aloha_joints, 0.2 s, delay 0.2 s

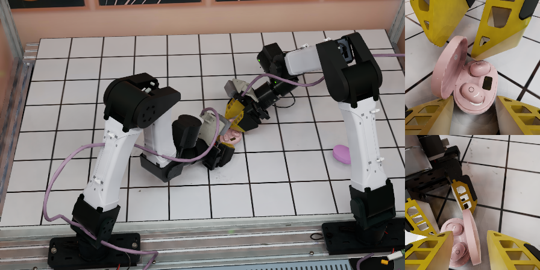R joints 20 123 80 -35 -54 -76, 343 -33 56, -18 79 -58, 98 22 -1, 35. L joints -44 121 32 64 6 3, 305 -7 11, 58 -70 -42, -77 -64 0, 38. Camera -672 116 1124, 67 -5 -74, -7 -100 0
[-0.761, 2.116, 0.556, 1.125, 0.110, 0.051, 0.41, 0.353, 2.151, 1.395, -0.617, -0.941, -1.325, 0.38]

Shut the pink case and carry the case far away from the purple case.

[-0.761, 2.116, 0.556, 1.126, 0.110, 0.051, 0.32, 0.351, 2.114, 1.333, -0.602, -0.942, -1.338, 0.38]
